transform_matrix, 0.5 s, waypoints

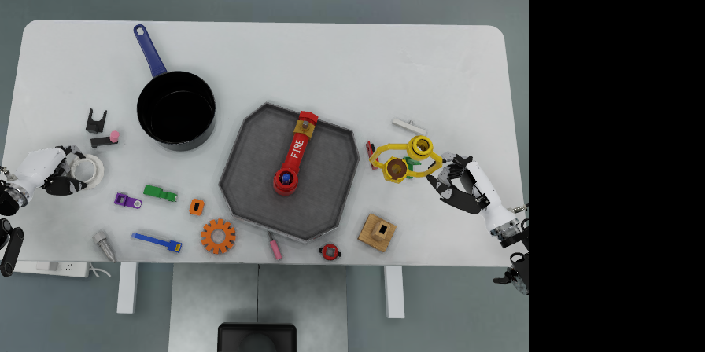R 407 -312 142, 22 94 26, 97 -23 0, 10, tips -54 122 195, -56 170 188, -64 128 153, -84 130 144, -104 131 134. L 434 397 -2, 10 -70 -70, 99 15 0, 53, tips 39 115 194, 42 191 192, 56 131 159, 76 134 150, 96 137 141. Camera 181 -6 993, 24 0 -97, 2 -100 0
right matrix: -0.058 0.973 0.223 0.407 -0.250 -0.231 0.940 -0.312 0.966 -0.002 0.257 0.142; gripper: 0.010; thumb: -0.054 0.122 0.195; index: -0.056 0.170 0.188; middle: -0.064 0.128 0.153; ring: -0.084 0.130 0.144; little: -0.104 0.131 0.134
left matrix: -0.107 0.989 0.105 0.434 0.694 0.149 -0.704 0.397 -0.712 -0.002 -0.702 -0.002; gripper: 0.053; thumb: 0.039 0.115 0.194; index: 0.042 0.191 0.192; middle: 0.056 0.131 0.159; ring: 0.076 0.134 0.150; little: 0.096 0.137 0.141

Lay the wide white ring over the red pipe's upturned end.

right matrix: -0.068 0.972 0.226 0.407 -0.255 -0.236 0.938 -0.312 0.964 0.006 0.264 0.142; gripper: 0.000
left matrix: -0.110 0.988 0.108 0.432 0.699 0.154 -0.698 0.351 -0.707 -0.001 -0.708 0.027; gripper: 0.008; thumb: 0.039 0.114 0.194; index: 0.041 0.191 0.192
